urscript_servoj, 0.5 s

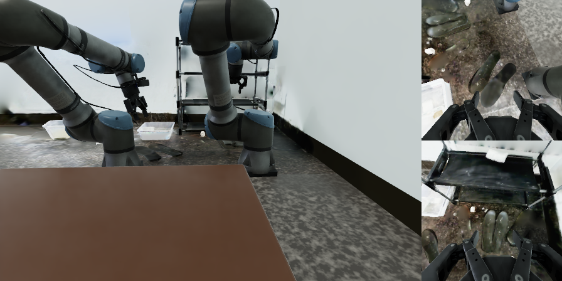R joints 72 -124 131 -121 -80 -23, 389 -216 280, 46 2 -89, 11 -99 3, 81. L joints 70 -128 141 -106 -109 84, 232 238 177, -9 -33 -94, -96 27 0, 82. Camera -869 -54 392, 96 -4 -29, -4 -100 0
servoj([1.2520, -2.1678, 2.2935, -2.1137, -1.3971, -0.4056]) # right
rq_move(18) # right
servoj([1.2132, -2.2286, 2.4598, -1.8450, -1.8968, 1.4705]) # left
rq_move(17) # left

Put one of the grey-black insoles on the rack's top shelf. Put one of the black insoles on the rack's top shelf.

servoj([1.3191, -2.0227, 2.6338, -2.5586, -1.4674, -0.3443]) # right
rq_move(19) # right
servoj([1.3004, -1.7987, 2.4541, -1.8371, -2.0807, 2.2825]) # left
rq_move(19) # left
